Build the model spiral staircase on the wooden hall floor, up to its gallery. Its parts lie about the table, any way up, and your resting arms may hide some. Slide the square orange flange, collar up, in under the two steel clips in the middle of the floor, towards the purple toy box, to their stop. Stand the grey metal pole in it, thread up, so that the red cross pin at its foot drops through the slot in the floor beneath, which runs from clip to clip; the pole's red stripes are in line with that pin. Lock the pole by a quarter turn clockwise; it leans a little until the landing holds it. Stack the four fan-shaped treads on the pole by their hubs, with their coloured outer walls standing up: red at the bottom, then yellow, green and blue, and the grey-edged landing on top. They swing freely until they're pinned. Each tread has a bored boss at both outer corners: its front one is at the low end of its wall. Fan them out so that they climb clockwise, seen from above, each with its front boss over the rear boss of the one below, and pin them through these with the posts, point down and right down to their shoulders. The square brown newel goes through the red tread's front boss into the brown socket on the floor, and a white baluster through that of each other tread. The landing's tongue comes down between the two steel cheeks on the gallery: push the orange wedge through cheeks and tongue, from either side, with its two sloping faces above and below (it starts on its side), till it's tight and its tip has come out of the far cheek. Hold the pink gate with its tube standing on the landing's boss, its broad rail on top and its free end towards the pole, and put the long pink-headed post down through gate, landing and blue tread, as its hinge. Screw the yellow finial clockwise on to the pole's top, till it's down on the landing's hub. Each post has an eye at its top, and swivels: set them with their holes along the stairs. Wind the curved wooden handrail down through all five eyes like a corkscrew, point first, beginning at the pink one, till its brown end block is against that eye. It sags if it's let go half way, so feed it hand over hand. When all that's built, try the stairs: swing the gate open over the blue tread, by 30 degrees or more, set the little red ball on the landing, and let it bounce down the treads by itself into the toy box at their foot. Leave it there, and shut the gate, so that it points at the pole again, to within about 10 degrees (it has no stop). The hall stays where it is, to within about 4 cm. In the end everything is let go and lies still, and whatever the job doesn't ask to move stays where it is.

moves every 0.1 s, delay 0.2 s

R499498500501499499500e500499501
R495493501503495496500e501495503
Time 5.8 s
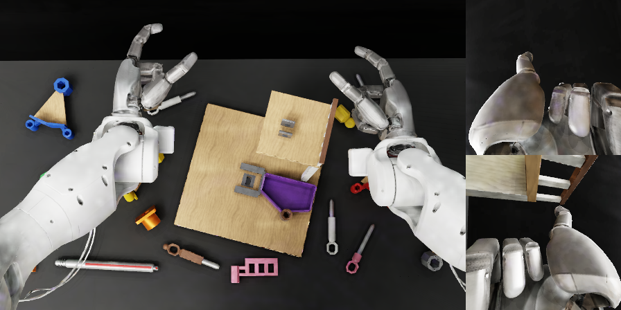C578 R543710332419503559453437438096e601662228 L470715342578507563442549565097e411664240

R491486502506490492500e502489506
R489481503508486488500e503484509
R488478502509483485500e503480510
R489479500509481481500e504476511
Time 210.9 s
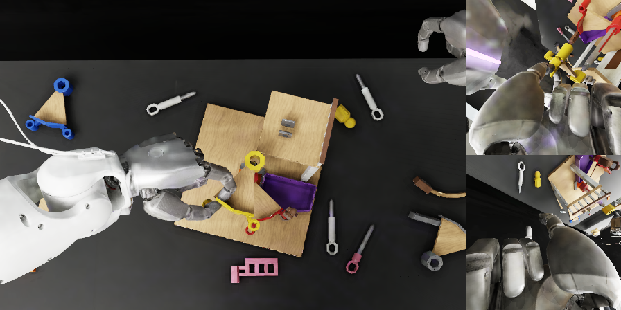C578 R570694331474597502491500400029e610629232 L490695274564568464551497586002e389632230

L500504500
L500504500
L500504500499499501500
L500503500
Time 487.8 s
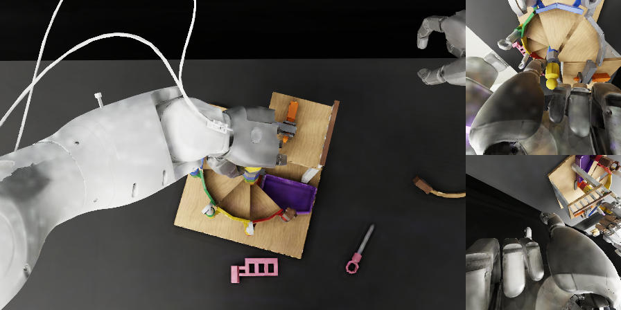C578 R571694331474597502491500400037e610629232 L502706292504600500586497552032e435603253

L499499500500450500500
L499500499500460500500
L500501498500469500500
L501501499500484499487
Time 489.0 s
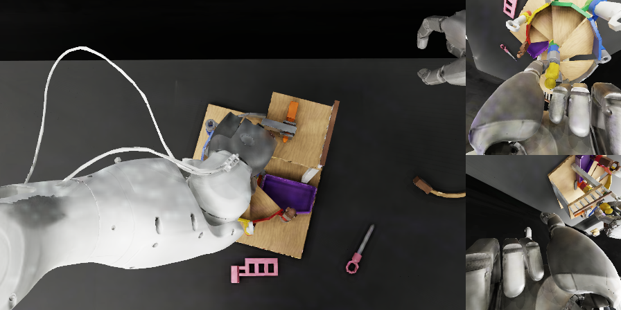C578 R571694331474597502491500400037e610629232 L502706291503600502517497598025e437601252

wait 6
L500500500500508500490
L500501500500517500490
L499503501500525500490
L499502501500530500490e500497498
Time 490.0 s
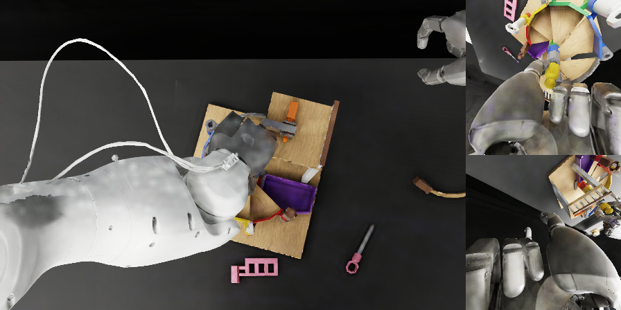C578 R571694331474597502491500400037e610629232 L502706291503600502536497593024e436600252

L498500501500531501490e501497499
L498499501501531501490
L499501501500531500490
L499503501500531501490
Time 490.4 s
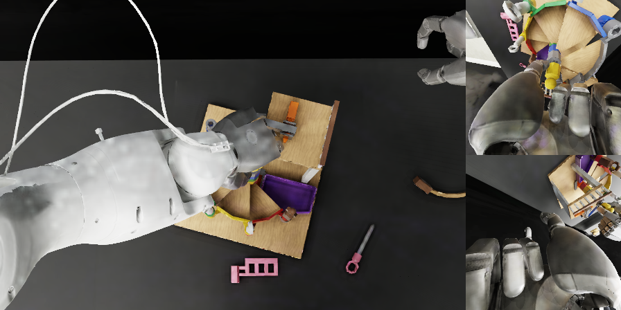C578 R571694331474597502491500400037e610629232 L502706291504600500576497565024e436601252

L499504501501531501490
L500500500500500500490
L500500500500500500490
L499499501501511500490
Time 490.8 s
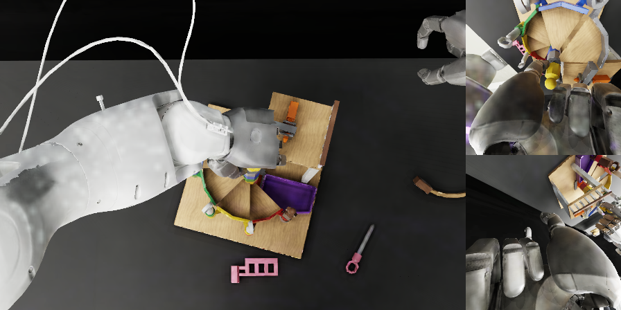C578 R571694331474597502491500400037e610629232 L503707291503600499590497544023e437603253

hold
hold
hold
hold
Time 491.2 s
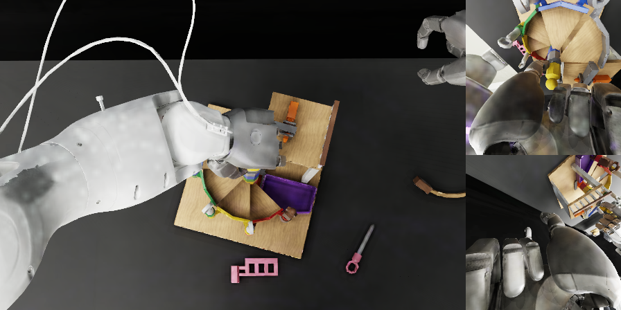C578 R571694331474597502491500400037e610629232 L502707291503600499592497538023e437603253

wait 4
L500500500500499500514
L500499500500499500508
L500498500500500500517
L500498499499500500513
L500498498499500500508
L500498499
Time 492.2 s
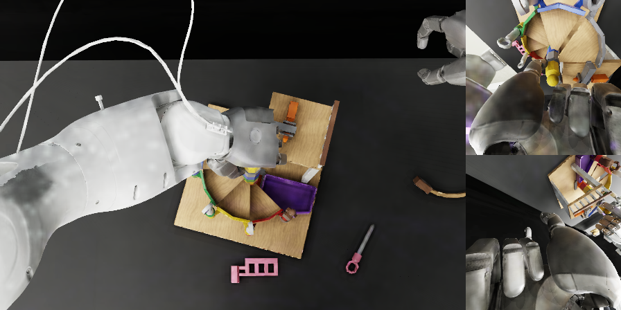C578 R571694331474597502491500400037e610629232 L502706292503600500592497539036e437602253

L500487498
L500476498
L500467499
L500462498e487482487
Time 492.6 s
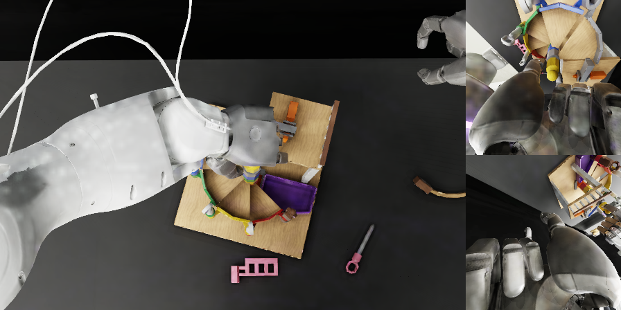C578 R571694331474597502491500400037e610629232 L502700292503600500592497539038e435599251

L500465499e487485488
L499471499
L500485498
L501497498
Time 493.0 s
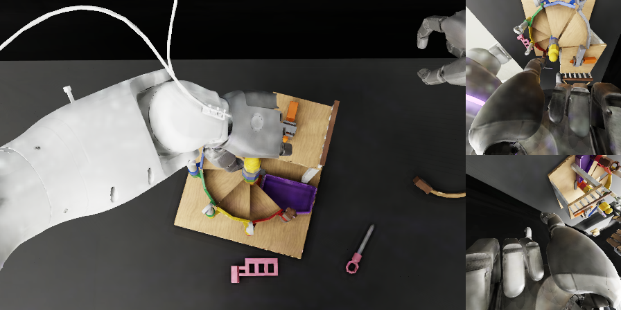C578 R571694331474597502491500400037e610629232 L502686292503600500592497539038e432593247

L500501498
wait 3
L500499503500498499500e497503501
L499496515499492495500e486512503
L493492532499484491500e471524505
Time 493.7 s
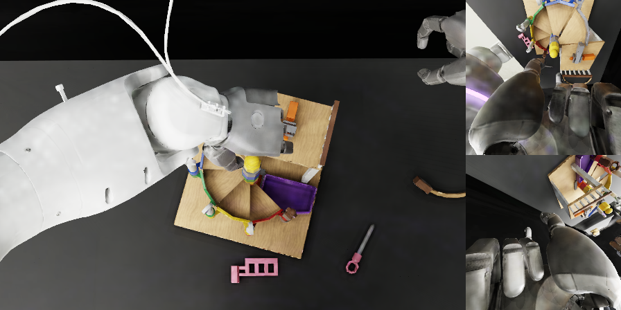C578 R571694331474597502491500400037e610629232 L502685292504600499592497540038e428594246

L480492547498475489500e460535503
L458495557496468488500e453542498
L432502560494463488500e450547490
L407511556493460491500e450548481
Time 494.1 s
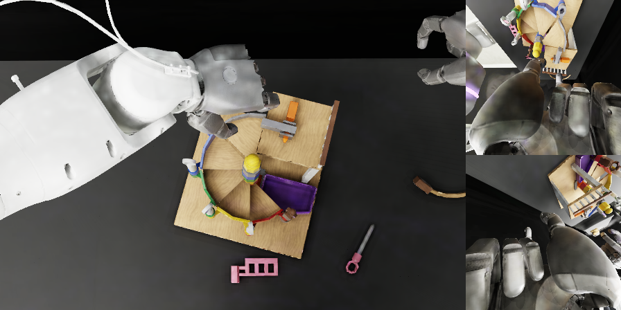C578 R571694331474597502491500400037e610629232 L489681315522597501564485575038e412608244

L388521544491459494500e454545474
L379527527490461496500e461538469
L386528510491466498500e468529468
L408524498493474500500e477520473
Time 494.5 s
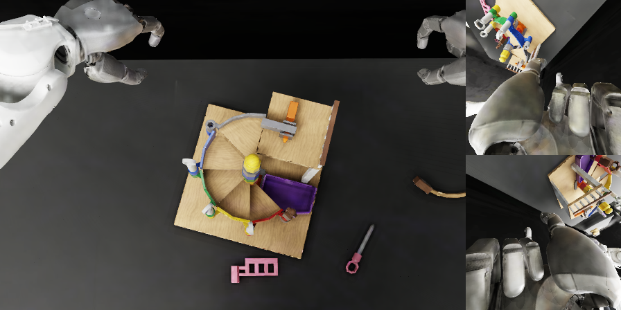C578 R571694331474597502491500400037e610629232 L447688331529596504516491598038e396623237

L444515495495485500500e487511483
L479505497498494500500e496504494
L497501499
hold
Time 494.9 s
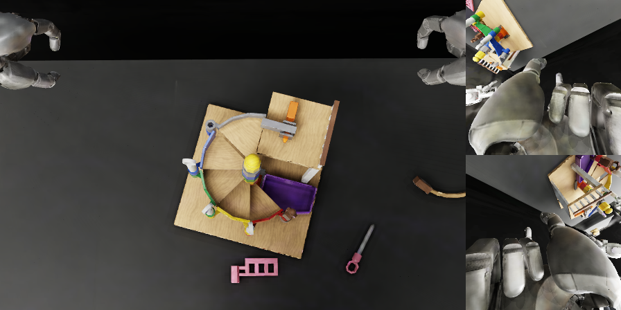C578 R571694331474597502491500400037e609629232 L420695330528596504490498599038e388630229

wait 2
R479498497501492499500e496498505
R427495486504472496500e485494516
R375493464508450492500e471488528
R359496436509436489500e461483533
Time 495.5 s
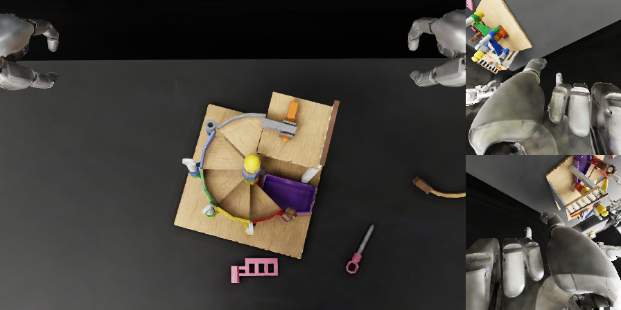C578 R556694328477597500511502401037e605627236 L421695330528596505490498599038e388630229

R379501417508434487500e457481531
R417505419507444487500e462482523
R457505446504464491500e475488513
R486502480501487497500e490495505
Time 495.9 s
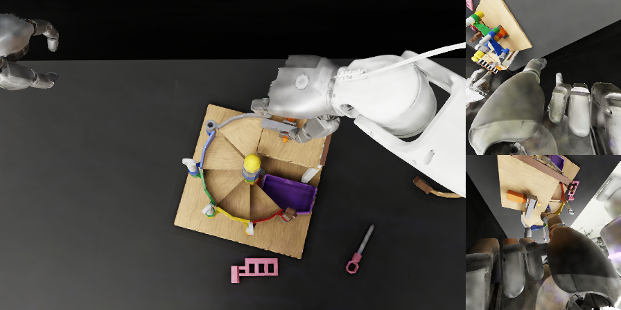C578 R506694296497600499587502451037e592622247 L421695330528596505490498599038e388630229

R498500497
hold
hold
hold
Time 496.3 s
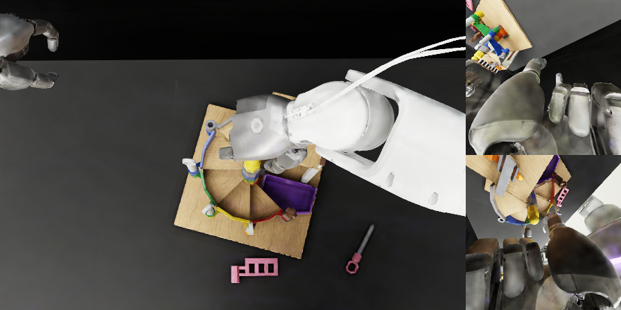C578 R503695290500600500592500461037e587620249 L421695330528596505490498599038e388630229

R500504500501500500507
R500507500501500500507
R500508500
R500507500
R500507500
R500506501e495495502
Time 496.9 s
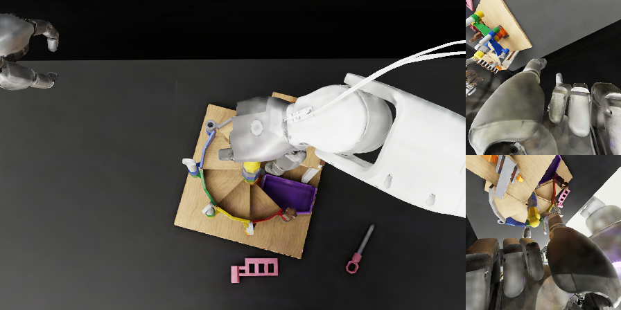C578 R503698290500600500592500461042e587620250 L421695330528596505490498599038e388630229

R500506500e495494502
R499504501
R500504500
R500504500
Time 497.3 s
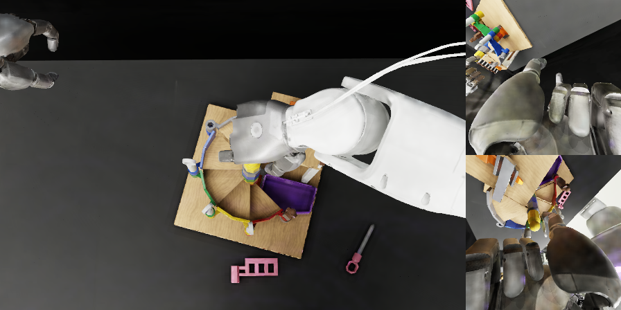C578 R503700291500600501592500461042e586620250 L421695330528596505490498599038e388630229

R500504500
R500504500
R500504500e496495501
R500504500e495494501
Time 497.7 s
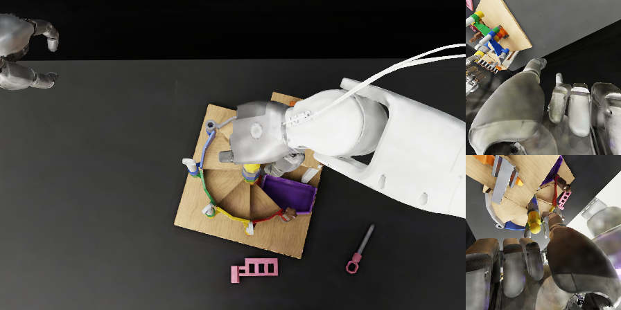C578 R503702290500600500592500461042e585620251 L421695330528596505490498599038e388630229

hold
R500502501
R500503501
R500504500
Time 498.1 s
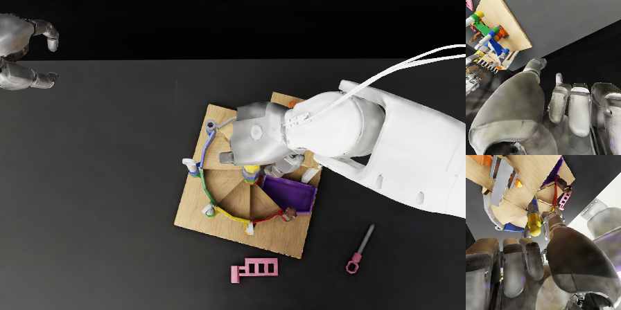C578 R503703291500600501592500461042e584619251 L421695330528596505490498599038e388630229

R500504500
R500504500
R500502500e496494501
R500501500500500500460e496494501
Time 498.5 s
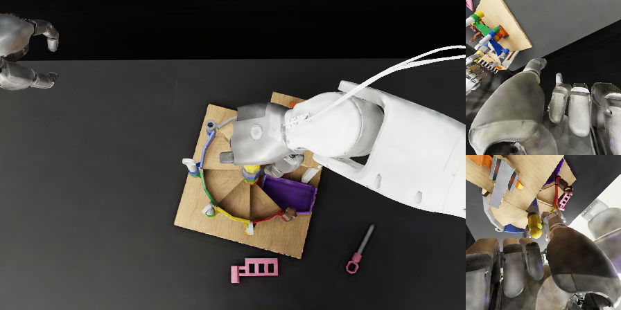C578 R503705291500600500592500461042e583619251 L421695330528596505490498599038e388630229

R499499500501500500460
R500500500500501500479
R500500501500500500479
R500500500500500500479
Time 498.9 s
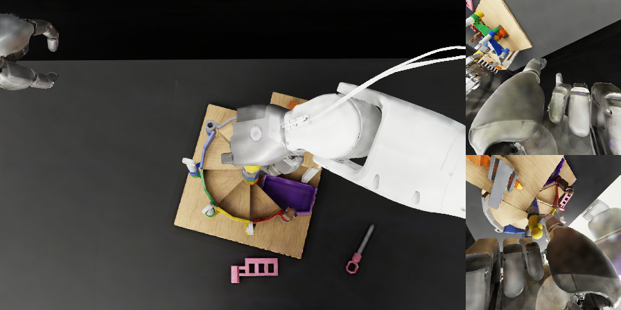C578 R503705290500600501592500461024e583618251 L421695330528596505490498599038e388630229

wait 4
R500500500500510500490
R500502500500520500490
R501503500500528500490
R501502500500535500490
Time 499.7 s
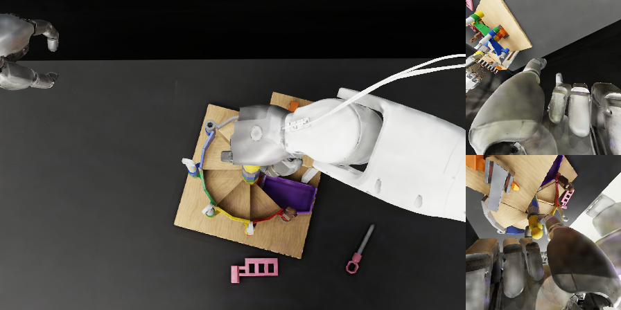C578 R502705291500600501585501447024e585619250 L421695330528596505490498599038e388630229

R501501500500537500490
R501500500500536500490
R501500500500530500490
R500500500500524500490
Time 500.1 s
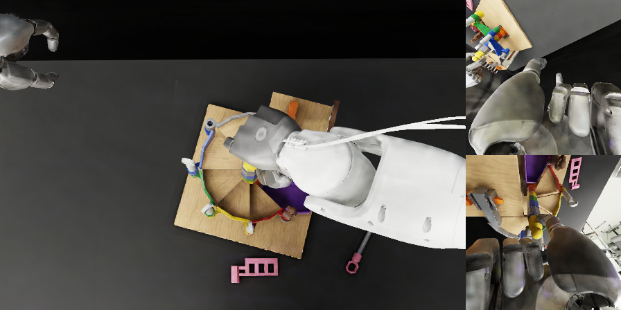C578 R502705291500600500544500410024e588621249 L421695330528596505490498599038e388630229

R500500501500512500490
R500500500500500500490
R500500500500500500490
hold
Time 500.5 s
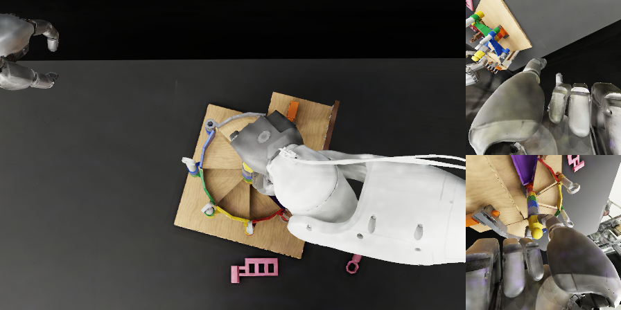C578 R502705291500600500526500403024e588624250 L421695330528596505490498599038e388630229

hold
hold
hold
hold
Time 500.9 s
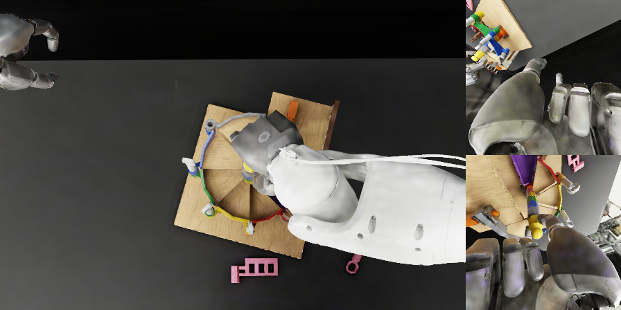C578 R502705291500600500525500403024e588624250 L421695330528596505490498599038e388630229

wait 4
R500499500500500500514
R500499500500500500506
R500499500500500500515
R500498499500500500512
R500498499500500500508
R500498499e496490501
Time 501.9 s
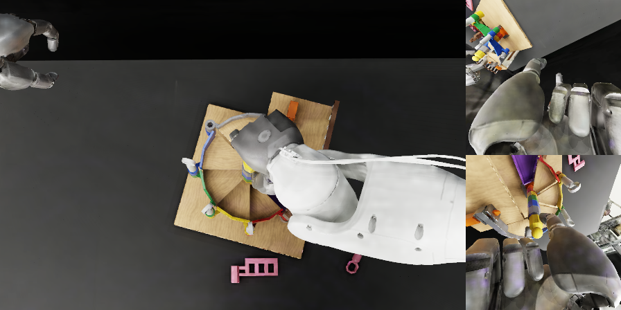C578 R502705291500600501524500403036e588623250 L421695330528596505490498599038e388630229

R500487499e498482500
R499475500
R500467500
R500462499
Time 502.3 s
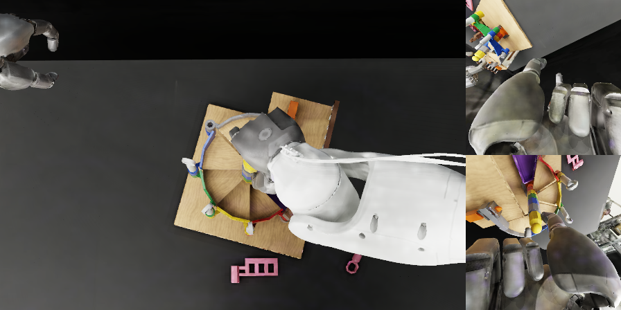C578 R502697291500600500524500403038e588617248 L421695330528596505490498599038e388630229

R500466500
R500471500e499474494
R500485499e497481496
R499495500
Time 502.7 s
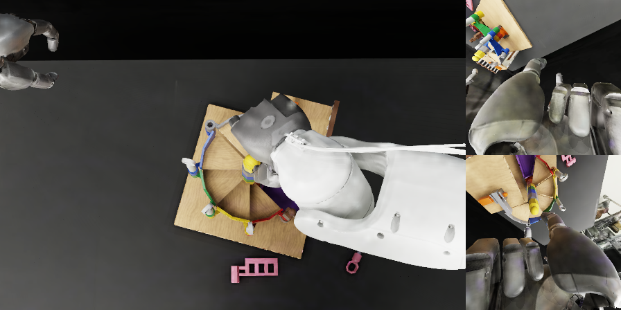C578 R502685291500600500524500403038e590611247 L421695330528596505490498599038e388630229

hold
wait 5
R505494500
R509487500
R517476501
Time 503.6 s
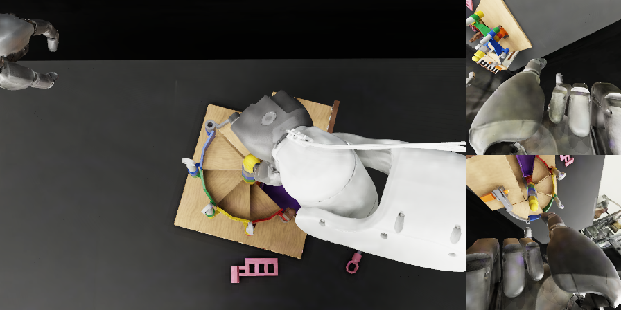C578 R503682291500600500525500403038e590606244 L421695330528596505490498599038e388630229

R523468501e517477479
R519473502e512478482
R512480501
R506491500
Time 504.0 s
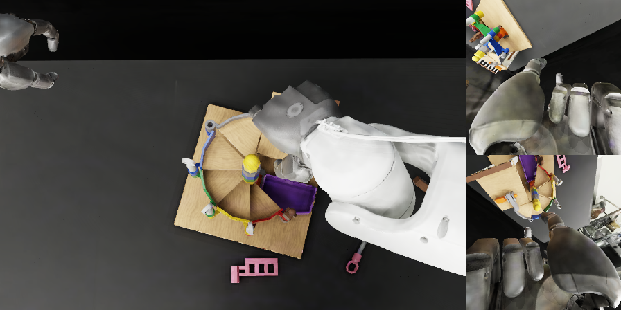C578 R510671291500600500525500403038e595601239 L421695330528596505490498599038e388630229

R502498501
R500500500
hold
R499501501500499500500e499500501
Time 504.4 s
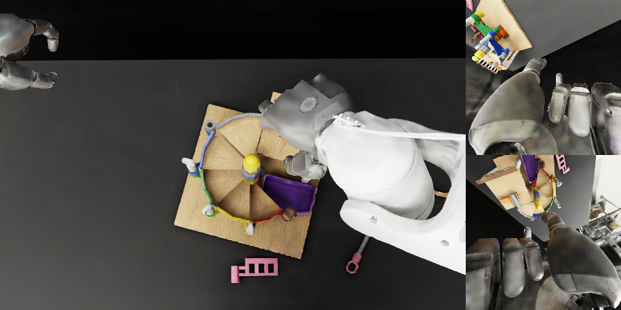C578 R512669291500600500525500403038e597599237 L421695330528596505490498599038e388630229

R495503504500496502500e498502503
R489506507501492503500e495504506
R485510509502488504500e492505509
R483513509502485504500e490506510
R483516507502482503500e489508512
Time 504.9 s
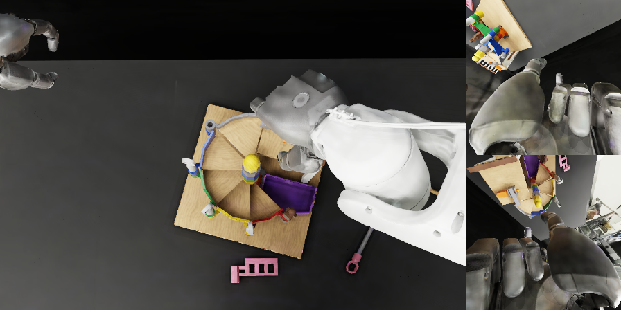C578 R508671294496600502536503407038e595600239 L421695330528596505490498599038e388630229

R484520504502479502500e488510512
R487523500502477501500e487511513
R490526497501476499500e486511512
R495527494501476497500e486511512
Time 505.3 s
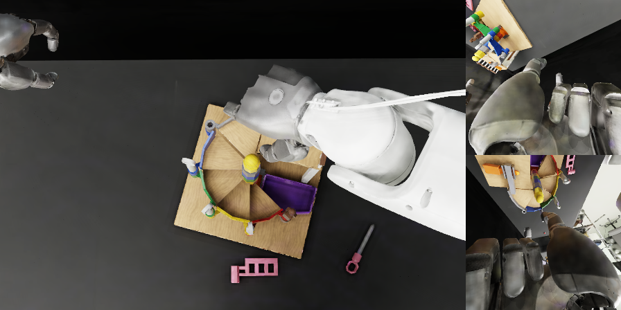C578 R501679295491600503563508423038e590604244 L421695330528596505490498599038e388630229

R499527491500477496500e488511510
R503525491499479496500e489510509
R505522492500482496500e491509507
R505516494500487496500e493507505
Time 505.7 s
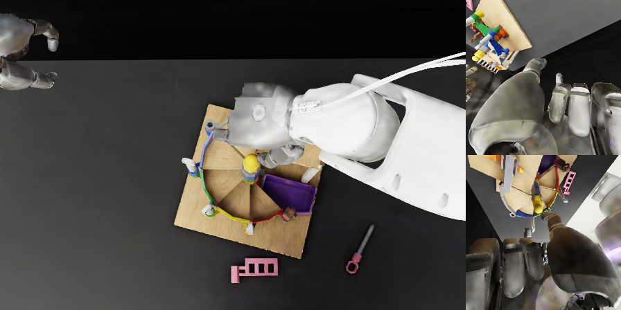C578 R501691292496600501586504450038e585608248 L421695330528596505490498599038e388630229

R504510496499492497500e496504503
R502504498500497499500e498501501
hold
hold
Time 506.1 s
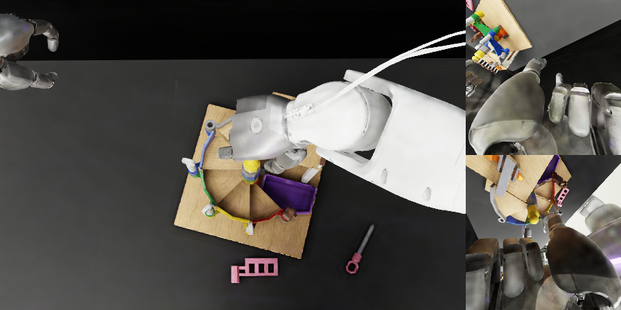C578 R503696290500600500592500461038e582611250 L421695330528596505490498599038e388630229

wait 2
R500504501500500500505
R500508501500500500505
R500509500
R500507500
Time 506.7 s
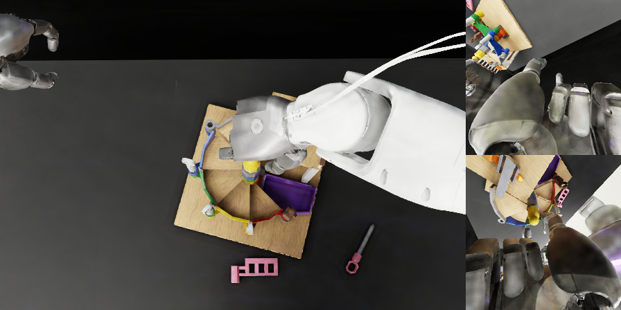C578 R503697290500600500592500461042e582611250 L421695330528596505490498599038e388630229

R500506501
R499506501
R499506500
R500506500
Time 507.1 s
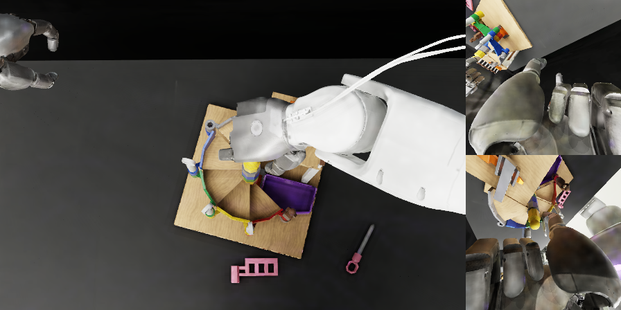C578 R503700291500600500592500461042e581613251 L421695330528596505490498599038e388630229

R500505500e496497501
R500504500e495496501
R499503500
R500504500
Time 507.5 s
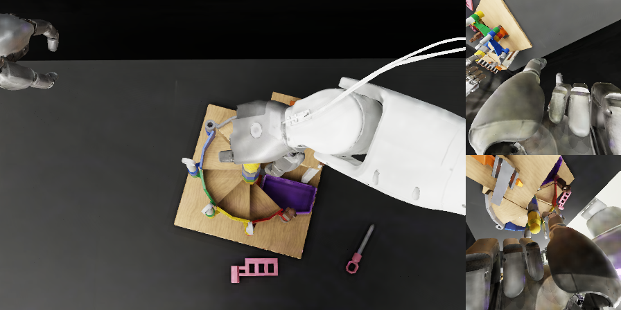C578 R503702291500600500592500461042e580613251 L421695330528596505490498599038e388630229

R500504500
R500503500
R500503500
R500504500
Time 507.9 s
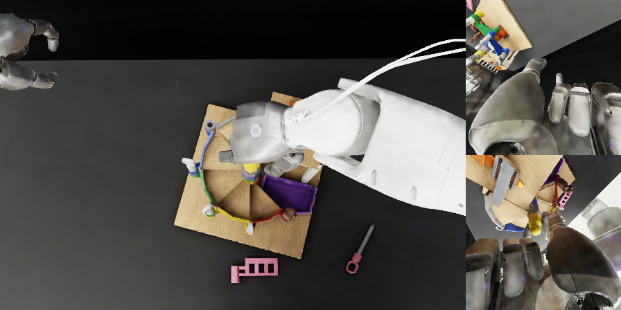C578 R503703291500600500592500461042e579613252 L421695330528596505490498599038e388630229

R500504500
R500504500
R500504500
R500503500e495497501
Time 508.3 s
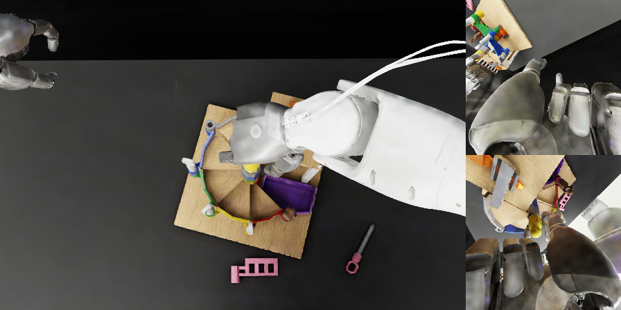C578 R503705291500600500592500461042e579614252 L421695330528596505490498599038e388630229

R500502500501500500460e496496501
R499500500501500500460
R500500500500500500480
R500500500500500500480
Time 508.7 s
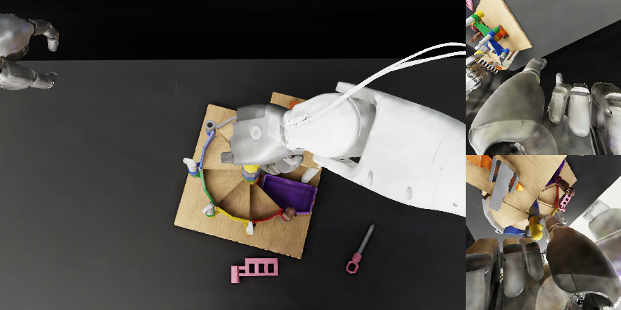C578 R503706291500600501592500461024e579613252 L421695330528596505490498599038e388630229

R500500500500500500480
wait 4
R500500500500508500490
R500502500500516500490
R500502500500523500490
R500500500500529500490
R501499500500530500490
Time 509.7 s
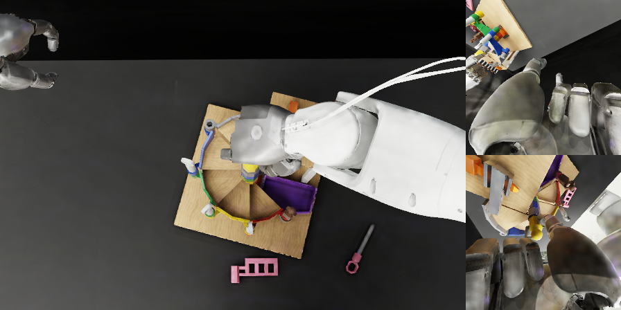C578 R502706291500600501581501441024e581613251 L421695330528596505490498599038e388630229

R501499500500529501490
R500500500500529501490
R500502500500530500490
R499503500500524500490
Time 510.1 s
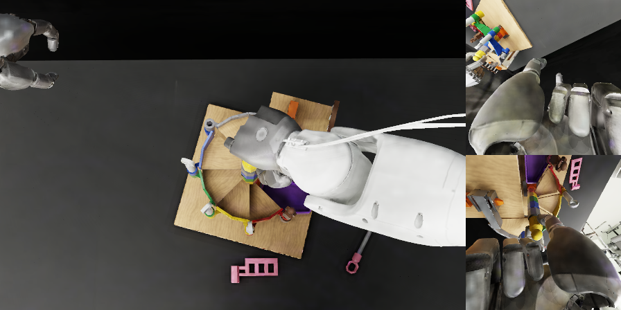C578 R502706291500600500541500409023e583615250 L421695330528596505490498599038e388630229

R499502501501519500490
R500501501501510501490
R500502503501509501490e494500502
Re495497502
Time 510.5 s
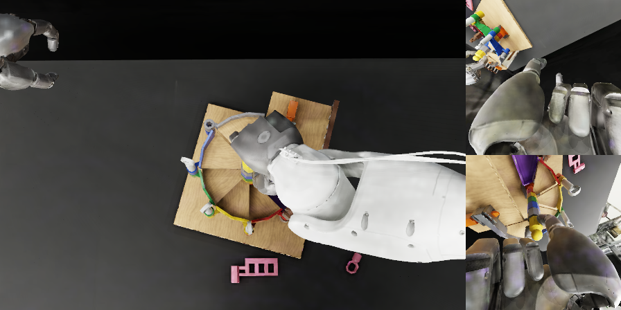C578 R502706291500600501522501402023e583616251 L421695330528596505490498599038e388630229

R500498501
R500500500
R500500500
R500499500
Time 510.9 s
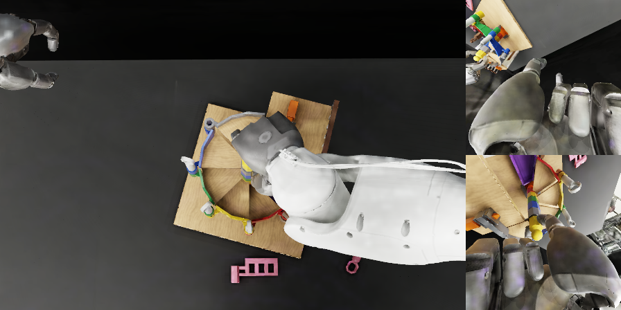C578 R502706291499600501520501402023e582616251 L421695330528596505490498599038e388630229

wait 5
R500499500500500500515
R500499500500500500515
R500500500500500500512
hold
hold
hold
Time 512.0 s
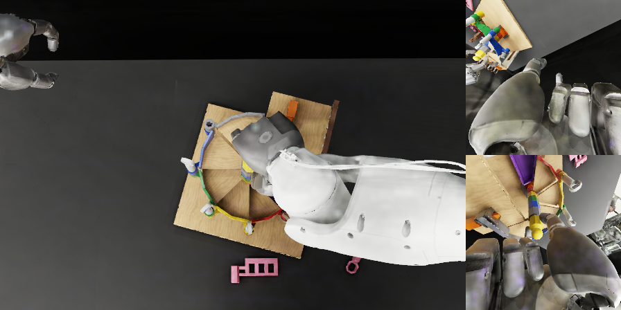C578 R502706291499600501520501402032e582615251 L421695330528596505490498599038e388630229

hold
R500500500500488500500
R500500500500475500500
R502500501500465499500
R501500500500457499500
R501499500500463500500
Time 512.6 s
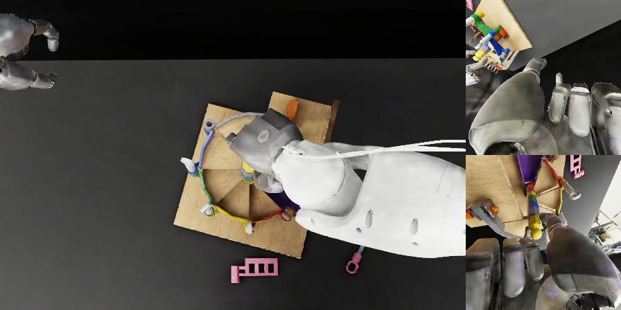C578 R502706291499600501553501415032e583614251 L421695330528596505490498599038e388630229

R501500500500471500500
R500500500500485499487
R499501499500497499487
hold
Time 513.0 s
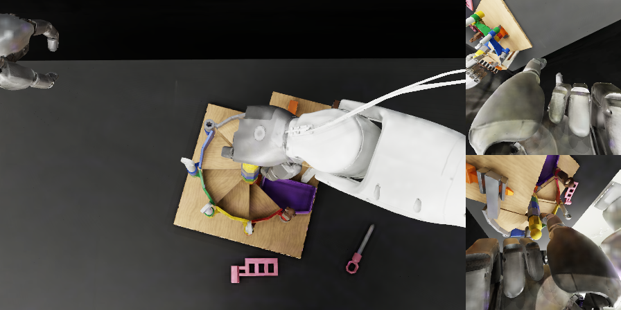C578 R503706291500600501583501445026e581613251 L421695330528596505490498599038e388630229

hold
hold
hold
R500500500500500500479
